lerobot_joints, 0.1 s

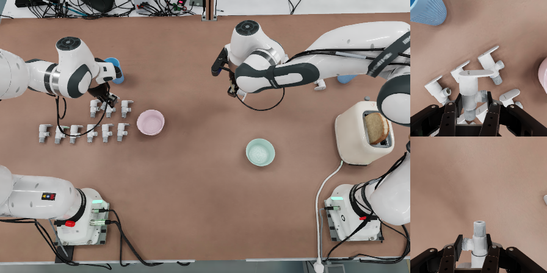R joints 26 29 19 -107 -11 133 -11, 462 -92 112, 0 -1 -100, 89 -46 0, 41. L joints -5 1 -6 -149 4 148 14, 420 455 95, -3 3 -100, -47 -88 -1, 41. Camera -88 40 1025, 35 0 -94, -1 -100 -1
{"right_j1.pos": 25.7, "right_j2.pos": 28.8, "right_j3.pos": 18.9, "right_j4.pos": -106.5, "right_j5.pos": -11.4, "right_j6.pos": 132.5, "right_j7.pos": -11.5, "right_grip.pos": 46, "left_j1.pos": -4.8, "left_j2.pos": 1.4, "left_j3.pos": -6.4, "left_j4.pos": -149.2, "left_j5.pos": 3.9, "left_j6.pos": 147.7, "left_j7.pos": 14.1, "left_grip.pos": 46}

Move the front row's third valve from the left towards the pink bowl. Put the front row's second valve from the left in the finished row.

{"right_j1.pos": 28.8, "right_j2.pos": 35.5, "right_j3.pos": 19.9, "right_j4.pos": -97.3, "right_j5.pos": -13.6, "right_j6.pos": 129.5, "right_j7.pos": -15.1, "right_grip.pos": 2, "left_j1.pos": -2.1, "left_j2.pos": 0.0, "left_j3.pos": -3.7, "left_j4.pos": -150.5, "left_j5.pos": 1.1, "left_j6.pos": 149.6, "left_j7.pos": 14.0, "left_grip.pos": 1}
